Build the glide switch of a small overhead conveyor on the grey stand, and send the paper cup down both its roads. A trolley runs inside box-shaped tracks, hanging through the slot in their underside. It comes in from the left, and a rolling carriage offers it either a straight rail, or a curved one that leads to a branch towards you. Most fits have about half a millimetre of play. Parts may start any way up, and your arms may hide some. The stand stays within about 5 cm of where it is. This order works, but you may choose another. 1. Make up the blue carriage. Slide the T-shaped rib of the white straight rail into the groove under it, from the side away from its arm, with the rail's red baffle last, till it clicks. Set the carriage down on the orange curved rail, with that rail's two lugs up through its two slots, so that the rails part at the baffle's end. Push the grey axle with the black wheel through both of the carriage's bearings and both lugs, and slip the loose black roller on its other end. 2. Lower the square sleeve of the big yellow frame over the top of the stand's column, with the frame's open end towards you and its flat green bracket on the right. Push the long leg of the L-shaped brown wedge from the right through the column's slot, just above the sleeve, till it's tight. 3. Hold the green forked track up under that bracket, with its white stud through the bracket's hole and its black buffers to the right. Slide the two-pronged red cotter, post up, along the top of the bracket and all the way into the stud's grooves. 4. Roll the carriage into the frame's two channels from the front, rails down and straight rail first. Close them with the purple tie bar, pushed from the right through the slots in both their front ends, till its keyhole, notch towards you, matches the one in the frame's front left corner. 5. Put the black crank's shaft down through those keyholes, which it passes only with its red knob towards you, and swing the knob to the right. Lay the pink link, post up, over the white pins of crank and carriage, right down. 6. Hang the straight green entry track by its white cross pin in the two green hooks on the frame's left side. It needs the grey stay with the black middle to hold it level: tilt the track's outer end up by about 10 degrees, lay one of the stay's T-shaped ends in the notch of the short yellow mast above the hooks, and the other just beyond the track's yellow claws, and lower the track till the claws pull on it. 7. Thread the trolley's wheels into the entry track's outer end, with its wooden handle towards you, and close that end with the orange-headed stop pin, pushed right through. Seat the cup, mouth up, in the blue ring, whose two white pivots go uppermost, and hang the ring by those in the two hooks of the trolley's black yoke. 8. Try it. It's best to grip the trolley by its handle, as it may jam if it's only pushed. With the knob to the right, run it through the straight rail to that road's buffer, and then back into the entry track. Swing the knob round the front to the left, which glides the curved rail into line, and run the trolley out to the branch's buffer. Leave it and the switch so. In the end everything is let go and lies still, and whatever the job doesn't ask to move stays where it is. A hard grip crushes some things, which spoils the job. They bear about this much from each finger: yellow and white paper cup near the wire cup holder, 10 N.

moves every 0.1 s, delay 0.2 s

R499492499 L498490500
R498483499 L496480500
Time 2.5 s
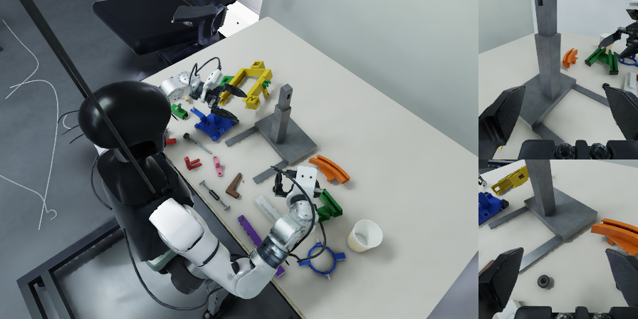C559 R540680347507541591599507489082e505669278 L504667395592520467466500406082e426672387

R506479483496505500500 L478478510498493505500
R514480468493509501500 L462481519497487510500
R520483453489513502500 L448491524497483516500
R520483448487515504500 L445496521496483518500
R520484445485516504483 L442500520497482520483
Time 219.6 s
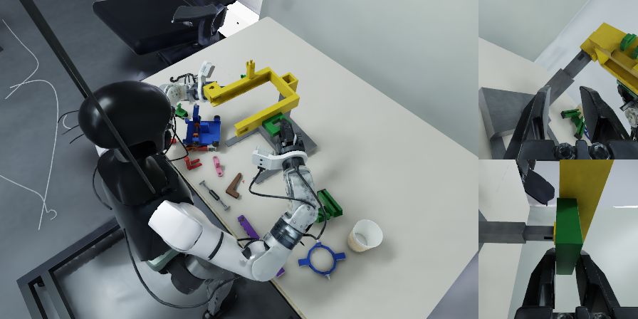C559 R528643363487500599498400500016e513663285 L502661407598483487479433429030e439679378

R501512500
R501510500
R501510500
R500510500
R500511499
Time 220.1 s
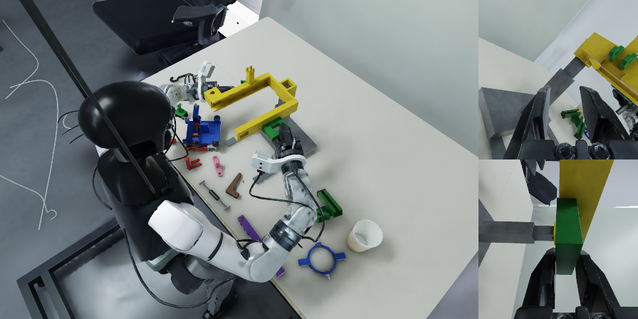C559 R528647363487501599498400500016e512665285 L502661407598483487479433429030e439679378

R500511500
R501510500
R500510500
R500511500
R500512500
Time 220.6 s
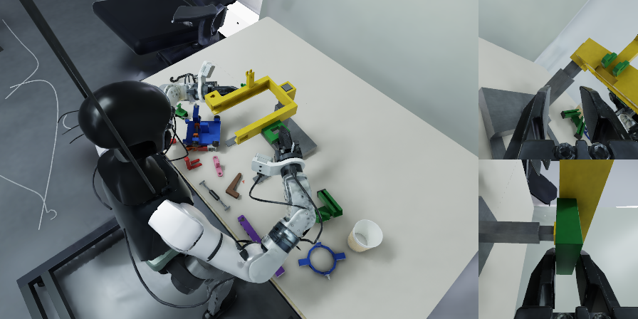C559 R528650363487500599498400500016e511666285 L502661407598483487479433429030e439679378

R500512500
R500512500
R500512500
R500512500
R500512500
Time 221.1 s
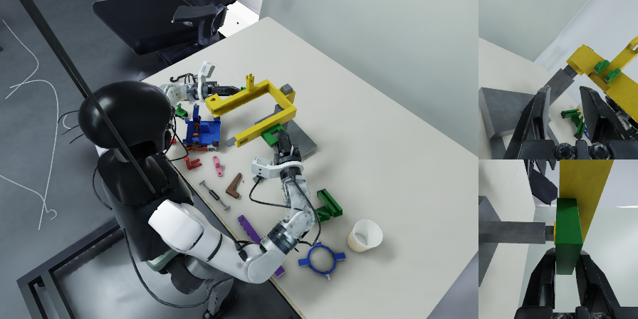C559 R528654363487500599498400500016e510668285 L502661407598483487479433429030e439679378

R500512500
R500512500
R500509500
R500506500
R499504500
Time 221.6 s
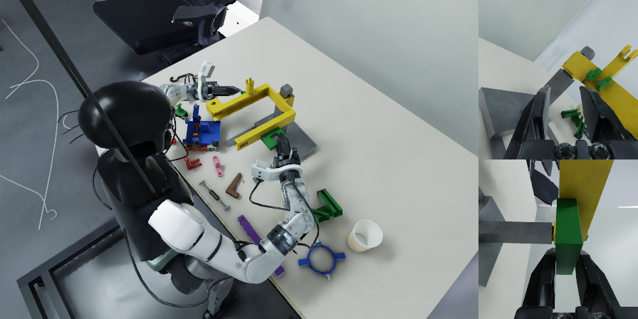C559 R528657363487500599498400500016e509669285 L502661407598483487479433429030e439679378

R499504500
R499504500
R499502500
R500502500
R500502500
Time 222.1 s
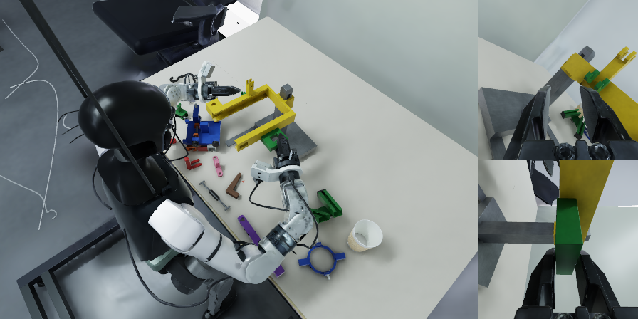C559 R528658363487500599499400500016e509669285 L502661407598483487479433429030e439679378

R500502500
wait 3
R500501500499500500514
R501501500500501500512
R501500499500501500509
hold
R499497500
R500497500
R500497500
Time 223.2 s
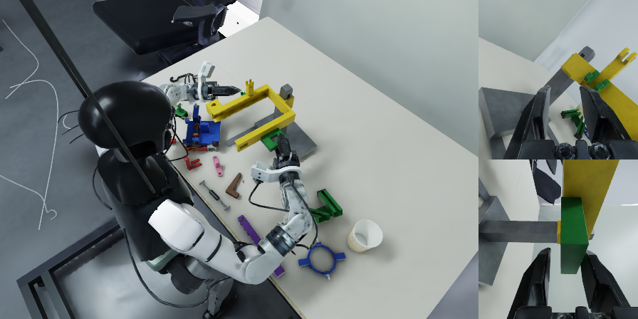C559 R528659363488501599499400501026e509669285 L502661407598483487479433429030e439679378

R500497500
R500498500
R499498500
hold
hold
hold
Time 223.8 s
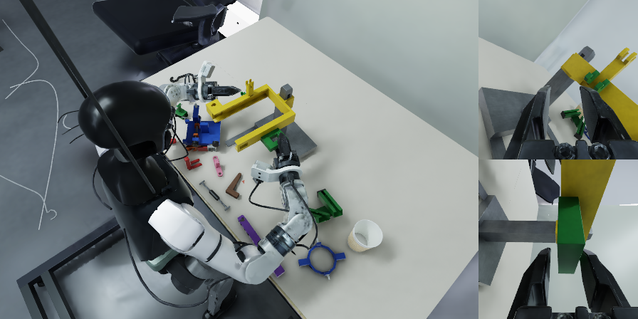C559 R528658363488500599499400500026e509669285 L502661407598483487479433429030e439679378

hold
R501500498
R502501497
R502501494
R504501492
R504500491
R504499491
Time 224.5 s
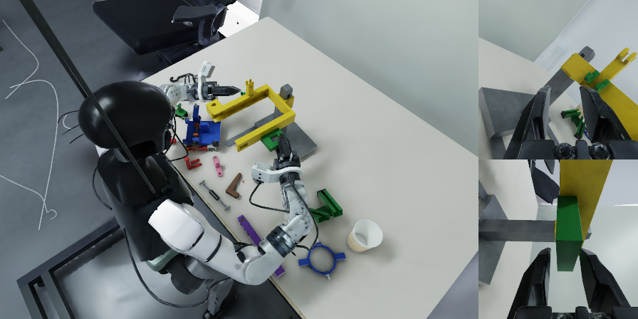C559 R529658361489500599499400500026e509669284 L502661407598483487479433429030e439679378

R504500489
R505500488
R506502488
R506502488
R504504489497500503500
